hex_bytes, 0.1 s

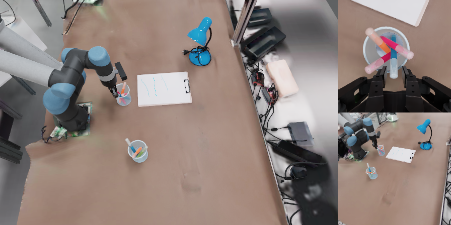R -278 959 596, 0 100 1, 44 1 -90, 28. Camera 1081, 0 89 45, 100 0 0

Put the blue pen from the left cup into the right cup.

800800800800800800B53
